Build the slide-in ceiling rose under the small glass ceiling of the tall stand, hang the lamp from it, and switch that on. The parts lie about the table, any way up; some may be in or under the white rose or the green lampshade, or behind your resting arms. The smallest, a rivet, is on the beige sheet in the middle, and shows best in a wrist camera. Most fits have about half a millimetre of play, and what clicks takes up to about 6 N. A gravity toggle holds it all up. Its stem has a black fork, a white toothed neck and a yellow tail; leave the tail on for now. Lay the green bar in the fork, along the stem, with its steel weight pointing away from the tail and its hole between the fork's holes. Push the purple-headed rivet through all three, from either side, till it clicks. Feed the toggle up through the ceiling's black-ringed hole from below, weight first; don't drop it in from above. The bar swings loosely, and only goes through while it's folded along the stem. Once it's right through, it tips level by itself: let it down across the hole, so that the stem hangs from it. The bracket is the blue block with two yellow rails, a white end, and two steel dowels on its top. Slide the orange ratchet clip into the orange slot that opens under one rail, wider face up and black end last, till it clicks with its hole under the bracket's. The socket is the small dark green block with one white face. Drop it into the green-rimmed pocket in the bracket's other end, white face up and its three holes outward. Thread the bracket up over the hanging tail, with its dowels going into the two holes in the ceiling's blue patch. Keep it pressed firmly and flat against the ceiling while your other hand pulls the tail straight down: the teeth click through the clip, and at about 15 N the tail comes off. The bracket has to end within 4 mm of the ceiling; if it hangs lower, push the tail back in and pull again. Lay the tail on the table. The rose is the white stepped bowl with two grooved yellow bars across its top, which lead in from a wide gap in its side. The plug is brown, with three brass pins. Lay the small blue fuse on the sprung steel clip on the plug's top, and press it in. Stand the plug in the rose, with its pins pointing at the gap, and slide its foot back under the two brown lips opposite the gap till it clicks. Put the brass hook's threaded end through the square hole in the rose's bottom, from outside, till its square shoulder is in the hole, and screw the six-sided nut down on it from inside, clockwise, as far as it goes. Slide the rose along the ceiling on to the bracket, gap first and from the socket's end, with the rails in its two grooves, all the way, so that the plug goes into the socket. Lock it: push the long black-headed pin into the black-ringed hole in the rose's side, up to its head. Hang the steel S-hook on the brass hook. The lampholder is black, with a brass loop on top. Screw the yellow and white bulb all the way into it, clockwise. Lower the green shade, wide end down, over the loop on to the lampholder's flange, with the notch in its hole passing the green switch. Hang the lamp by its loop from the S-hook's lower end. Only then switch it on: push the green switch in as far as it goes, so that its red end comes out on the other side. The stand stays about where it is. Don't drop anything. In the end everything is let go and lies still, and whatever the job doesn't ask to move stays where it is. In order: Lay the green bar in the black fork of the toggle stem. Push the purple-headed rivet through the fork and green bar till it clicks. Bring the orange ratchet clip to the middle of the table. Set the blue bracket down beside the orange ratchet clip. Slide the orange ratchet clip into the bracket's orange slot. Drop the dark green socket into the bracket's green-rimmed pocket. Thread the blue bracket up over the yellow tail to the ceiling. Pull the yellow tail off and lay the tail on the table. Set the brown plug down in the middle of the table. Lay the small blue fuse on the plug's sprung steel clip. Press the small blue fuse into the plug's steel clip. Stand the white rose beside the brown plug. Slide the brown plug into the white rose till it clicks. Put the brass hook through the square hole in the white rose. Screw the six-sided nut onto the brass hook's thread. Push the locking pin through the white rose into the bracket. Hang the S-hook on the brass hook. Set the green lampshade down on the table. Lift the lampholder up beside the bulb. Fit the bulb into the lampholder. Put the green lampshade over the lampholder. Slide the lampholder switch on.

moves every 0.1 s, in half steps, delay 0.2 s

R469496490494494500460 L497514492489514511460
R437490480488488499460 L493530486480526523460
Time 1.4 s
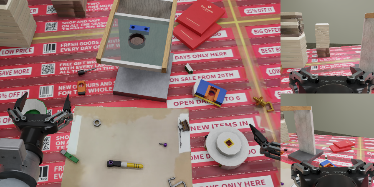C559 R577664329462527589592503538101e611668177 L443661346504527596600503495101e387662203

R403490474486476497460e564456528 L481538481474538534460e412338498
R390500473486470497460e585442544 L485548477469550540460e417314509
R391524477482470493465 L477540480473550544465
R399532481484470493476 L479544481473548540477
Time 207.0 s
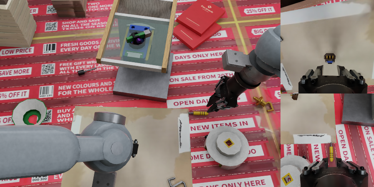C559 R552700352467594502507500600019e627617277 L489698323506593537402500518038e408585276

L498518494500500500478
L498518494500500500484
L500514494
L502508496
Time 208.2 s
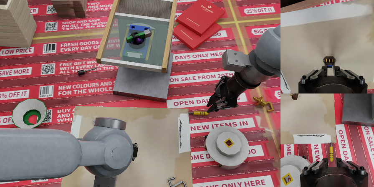C559 R552700352467594502507500600019e627617277 L489702322505593537402499517016e408587278

L499508490
L498506494
L500502498
L500498500
L502492502500500500500
L502492502
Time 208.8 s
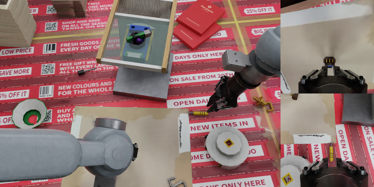C559 R552700352467594502507500600019e627617277 L489702322505593537402499518016e408587278

L502494504
L502494504
L502494504
L502494504
L502494506
L502494506
L502496504
L502496504
L502496504
L502496504
L502496504
L500496504
L500498504
hold
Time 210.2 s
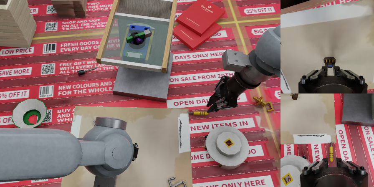C559 R552700352467594502507500600019e627617277 L489701322505593537402499518016e408587277

L500492502500500500520
L500484502500500500520
L500480502502500498515
L500482500500500498505
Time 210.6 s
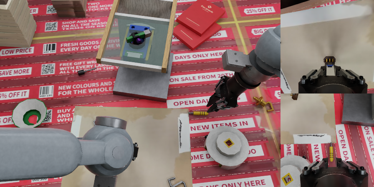C559 R552700352467594502507500600019e627617277 L489700322505593537402499518026e408586277

L500486498
L502490500
L500496500
hold
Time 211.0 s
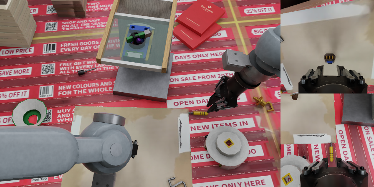C559 R552700352467594502507500600019e627617277 L489697322506593537402499518036e407585276

hold
hold
R509480481500492504540
R521462459497482508540
R536450436497474512540
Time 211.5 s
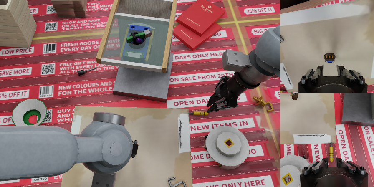C559 R552699350466594501504501600029e628616275 L489697322506593537402499518036e407584276

R541450418499468516531
R544470413499468518519
R542492415499468518509
R530510432499474512500
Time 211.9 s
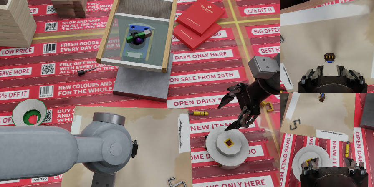C559 R560691337458591493486502599073e635614266 L489697322506593537402500518036e407584276

R523516451499484508500
R508510474500492504500
R503506490e502490498
Re498490504
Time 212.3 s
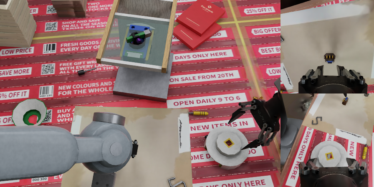C559 R566691326453587486471500596078e639614257 L489697322506593537402500518036e407584276

hold
hold
hold
hold
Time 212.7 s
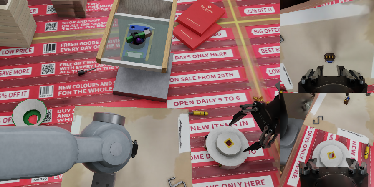C559 R566692325453587485470500595078e640613257 L489697322506593537402500518036e407584276

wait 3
R492516497498498502500
R484532495
R486538493
R488532493
R492522495
R494516496
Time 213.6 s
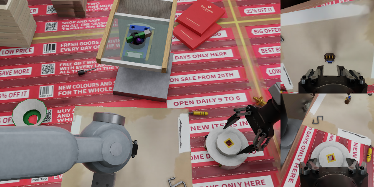C559 R562697324452586485469500595078e639614258 L489697322506593537402500518036e407584276

R500508498
R500506498
R502504498
R502504498
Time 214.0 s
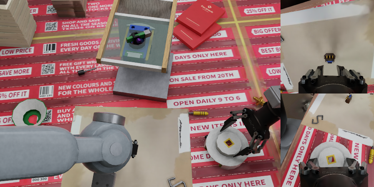C559 R561699324452586484469500595078e639615259 L489697322506593537402500518036e407584276

hold
R504502500
R504502500
hold
R502502500500498500470
R502502500500498500470
R502502500500500500478
R502502500500500500482
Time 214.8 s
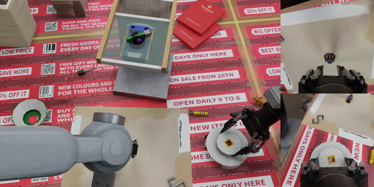C559 R561699324452586484468500595068e639615259 L489697322506593537402500518036e407584276

R502502500500500500482
R502502500500502500482
hold
hold
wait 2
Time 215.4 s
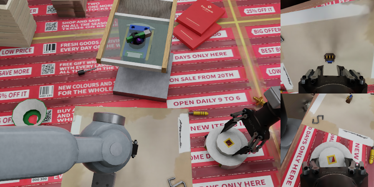C559 R561699324452586484469500595068e639615259 L489697322506593537402500518036e407584276

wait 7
R502482500 L500500500500500500540
R502460500 L500500500500500500540
R476450502495514510490 L504492498499512486539
R448454503491530521490 L506484496498524470521
R438468496484538527490 L500480498499526460510
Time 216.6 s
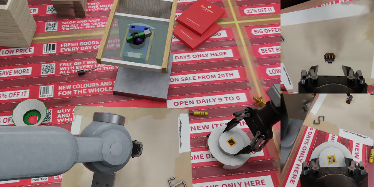C559 R560694324449585485473501596068e639615257 L491696322512593536403504522076e403586272

R436472492482542529490 L502482494499528458500
R434474492480540529490 L503482492501528458500
R435474490478536529490 L500482498501526458500
R434474492476532531490 L500482498503526458500
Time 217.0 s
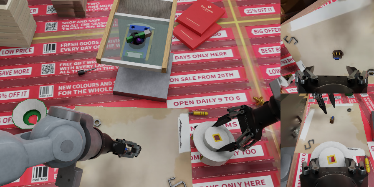C559 R547688323430571494503511599068e642615252 L492691320546584530415532543085e388593258

R439476490476532531490 L498482504503524460500
R438476492474530532490 L498482502505524458500
R437474490472528532490 L498480506507524458500
R434474492472528534490 L498482504505524456500
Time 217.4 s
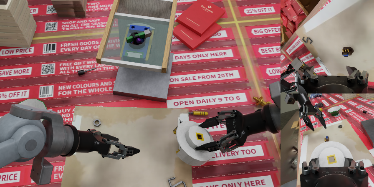C559 R534684322415553502522532592068e643617249 L494686318575564518440554559085e380602249

R433474488470526536490 L500480506507524456500
R435476488467522538490 L498486506507522456500
R433474490467520538490 L498484504509520454500
R437476490470516536490e491538511 L498486504509518458500
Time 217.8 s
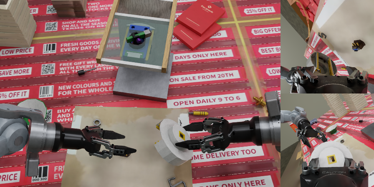C559 R522679321405531511527557577068e643620248 L496681317594534505473566570085e381610251

R439476488472514536490e489542513 L498488504509518460500
R452480495478510529490 L500490506506512470500
R466486494485506521490 L497498508503506480500
R484488499493502512490 L498496506503504488500
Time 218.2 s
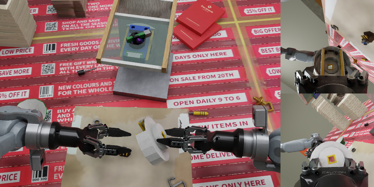C559 R510675320402511517519577561068e641626251 L496678316600507493501566575085e385618258

R492492497 L500502504
R498492502
R498492504
R498492504
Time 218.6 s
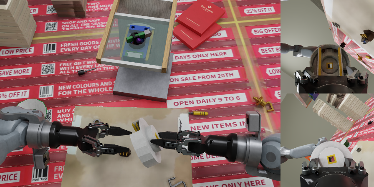C559 R508675319402508518516580558068e640627252 L496677317600502492505565576085e387621261

R498492504
R500492504
R500492504
R500492504
R500492504
R500492504
R500494502
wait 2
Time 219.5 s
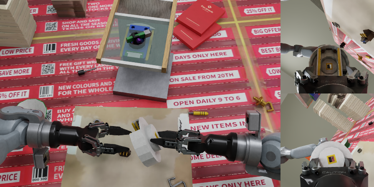C559 R508674320402507518516580558068e640627252 L496677317600501491506565576085e387621261

hold
L516500495498498500500
L533502492496498500500
L539500486
L537500490
L526500496
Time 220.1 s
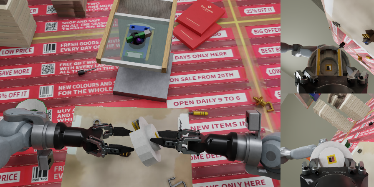C559 R508674320402507518516580558068e640627252 L500677317600501493505566575085e388622262

L518500495
L508500499
hold
hold
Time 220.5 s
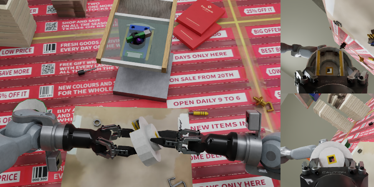C559 R508673320402507518516580558068e640627252 L504677316600501492505566575085e389622263

hold
L500500498500500500471
L500500498500500500471
L500500500500500500479
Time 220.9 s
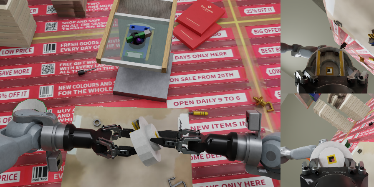C559 R508673320402507518516580558068e640627252 L504677316600501492505566575082e389622263

L500500500500500502486
L500500500500500502486
L500502500500500500485
hold
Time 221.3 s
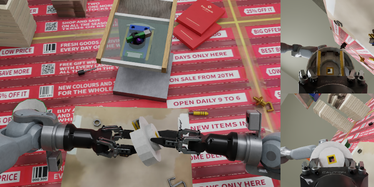C559 R508673320402507518516580558068e640627252 L504677316600501492505566575072e389622263

hold
R498502500500500500514
R500502500500500500509
R500500500500500500507
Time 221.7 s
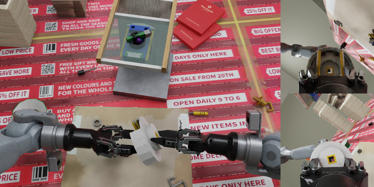C559 R508673320402507518516580558069e640627252 L504677316600501492505566575072e389622263

hold
R522502497
R540500495
R553504493
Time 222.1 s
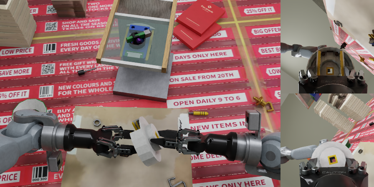C559 R508673319402506517515580558077e640627251 L504677316600501492505566575072e389622263

R553504493
R534508498
R514510501
R504508500
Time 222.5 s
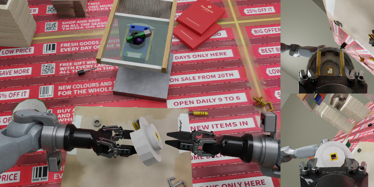C559 R517672318402506517515580559077e643624247 L504677316600501492505566575072e389622263

R504508500
R504508500
R504508500
R504508500
R504506502
R504504502
R502504502
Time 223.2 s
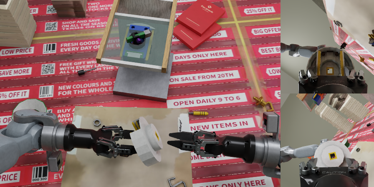C559 R518672318402506518515580558077e643623246 L504677316600501492505566575072e389622263

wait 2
R508502503 L496508500479496511490
R514502503 L494514498461490520490
R522502503 L498510496444482524490
R524502504 L503510490430478526490
R522502503 L507502488428478523490
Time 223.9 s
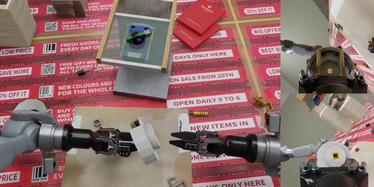C559 R520672318402506517515580558077e643623245 L503680317599513499490583555072e387617260

R520502503 L511500489432476522490
R518502503 L513498491439476520490
R516504503 L511498489443478516490
R514502503 L513500491447478517490
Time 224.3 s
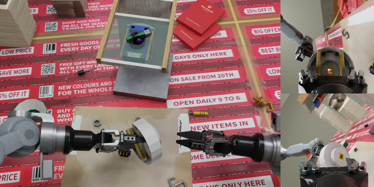C559 R524672319402506518516580558077e644622244 L504681317595531507469595505072e384609256

R514502501 L512502493449478517490
R514502501 L516502493451478517490
R512502503 L514504497451476517490
R514502503 L516506497447474519490
